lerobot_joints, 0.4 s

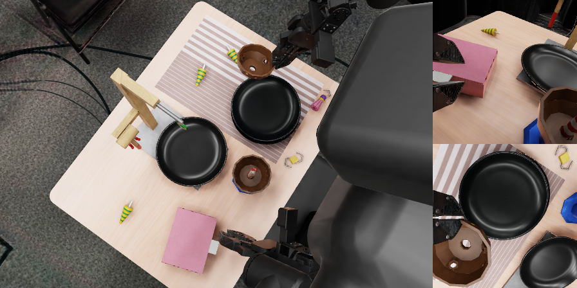R joints 37 -67 3 -115 32 -9 39, 265 -280 162, 21 36 -91, 82 44 36, 5. L joints -11 45 -102 -114 44 42 90, 115 176 96, 73 14 -67, -56 -45 -70, 27. Camera 162 154 1058, 12 -17 -98, -83 -56 0
{"right_j1.pos": 36.8, "right_j2.pos": -66.7, "right_j3.pos": 3.3, "right_j4.pos": -115.2, "right_j5.pos": 31.5, "right_j6.pos": -9.2, "right_j7.pos": 39.0, "right_grip.pos": 4, "left_j1.pos": -11.5, "left_j2.pos": 44.6, "left_j3.pos": -101.9, "left_j4.pos": -114.0, "left_j5.pos": 44.2, "left_j6.pos": 42.4, "left_j7.pos": 89.9, "left_grip.pos": 25}

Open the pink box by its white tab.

{"right_j1.pos": 36.8, "right_j2.pos": -66.7, "right_j3.pos": 3.3, "right_j4.pos": -115.2, "right_j5.pos": 31.5, "right_j6.pos": -9.2, "right_j7.pos": 39.0, "right_grip.pos": 0, "left_j1.pos": 1.2, "left_j2.pos": 40.3, "left_j3.pos": -99.9, "left_j4.pos": -90.4, "left_j5.pos": 17.4, "left_j6.pos": 40.0, "left_j7.pos": 90.0, "left_grip.pos": 26}
